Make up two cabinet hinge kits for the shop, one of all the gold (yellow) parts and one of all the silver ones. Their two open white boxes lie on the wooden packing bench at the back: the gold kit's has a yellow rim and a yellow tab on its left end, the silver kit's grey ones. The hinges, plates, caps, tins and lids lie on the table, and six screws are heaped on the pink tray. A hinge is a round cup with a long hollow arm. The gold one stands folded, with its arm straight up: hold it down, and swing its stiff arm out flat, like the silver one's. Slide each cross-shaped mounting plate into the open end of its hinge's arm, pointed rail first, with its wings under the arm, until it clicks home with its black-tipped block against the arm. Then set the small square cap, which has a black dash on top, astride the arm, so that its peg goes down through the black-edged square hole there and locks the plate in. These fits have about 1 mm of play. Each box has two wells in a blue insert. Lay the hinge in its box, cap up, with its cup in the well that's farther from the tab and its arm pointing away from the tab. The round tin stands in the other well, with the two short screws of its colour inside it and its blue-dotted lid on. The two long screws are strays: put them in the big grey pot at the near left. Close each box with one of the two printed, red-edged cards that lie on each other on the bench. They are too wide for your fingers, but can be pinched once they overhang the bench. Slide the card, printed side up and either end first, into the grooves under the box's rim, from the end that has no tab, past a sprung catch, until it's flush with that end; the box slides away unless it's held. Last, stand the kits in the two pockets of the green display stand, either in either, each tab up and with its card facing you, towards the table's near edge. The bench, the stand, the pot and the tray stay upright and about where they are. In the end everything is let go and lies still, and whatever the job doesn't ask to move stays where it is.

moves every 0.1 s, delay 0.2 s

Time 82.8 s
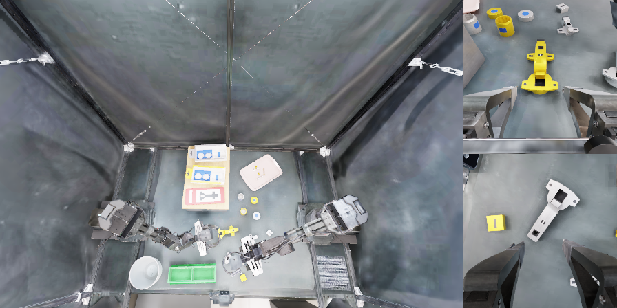C563 R522763248466593484466504594041 L494773278577560520475500597062

R502516462504499496500 L482482495499503498500
R502518466505499496500 L482482496498503498500
R500511478503499498500 L481484495494504499500
R498503489 L479485494490506500500
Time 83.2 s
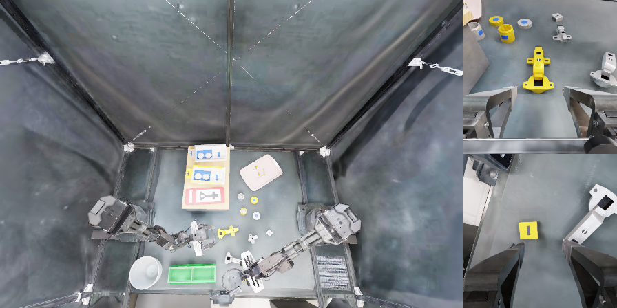C563 R524768234472595488465502594041 L490767277580558517477502597062

R496498496 L478486492485507502500
R496496498 L479487493482507503500
R496496499 L477487493482507505500
R496496499 L476487491483507507500
